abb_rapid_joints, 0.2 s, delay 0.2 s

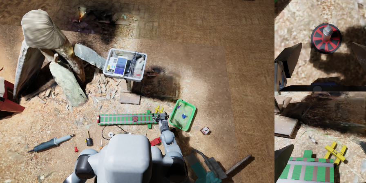R joints -91 67 22 116 21 -27 9, 416 -209 219, 80 11 -59, 14 -99 0, 101. L joints 87 -65 4 -100 3 36 9, 217 33 36, 33 -38 -87, -73 -68 1, 77. Camera 25 -30 1568, 40 1 -92, 3 -100 0
T_ROB_R: MoveAbsJ [-91.1,66.8,21.6,115.5,20.7,-27.1,9.1], vmax, fine, tool0;
T_ROB_R: g_MoveTo 101.4;
T_ROB_L: MoveAbsJ [86.9,-65.3,4.2,-100.5,2.9,35.7,8.9], vmax, fine, tool0;
T_ROB_L: g_MoveTo 77.1;

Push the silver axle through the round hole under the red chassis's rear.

T_ROB_L: MoveAbsJ [84.8,-67.1,5.1,-96.5,3.1,34.4,9.0], vmax, fine, tool0;
T_ROB_L: g_MoveTo 78.4;
